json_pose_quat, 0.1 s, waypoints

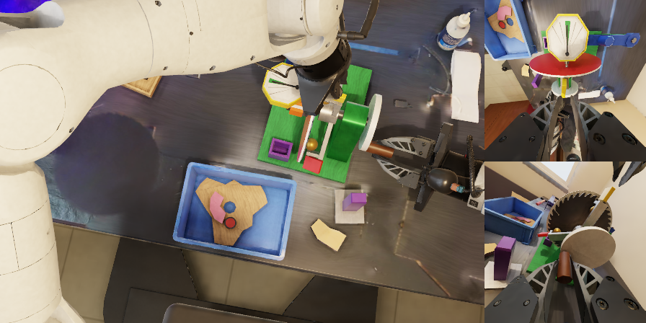R 395 -177 109, 27 91 -32, 86 -8 50, 21. L 431 -82 258, 1 -37 -93, 100 -8 4, 21. Camera 107 1 1068, 23 4 -97, 18 -98 0
{"right": {"position": [0.395, -0.177, 0.109], "rotation": [0.208, -0.494, -0.647, -0.543], "gripper": 0.021}, "left": {"position": [0.431, -0.082, 0.258], "rotation": [0.141, 0.725, 0.663, -0.122], "gripper": 0.021}}

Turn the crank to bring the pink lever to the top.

{"right": {"position": [0.396, -0.178, 0.105], "rotation": [0.210, -0.490, -0.646, -0.546], "gripper": 0.000}, "left": {"position": [0.434, -0.083, 0.261], "rotation": [0.149, 0.700, 0.688, -0.119], "gripper": 0.022}}
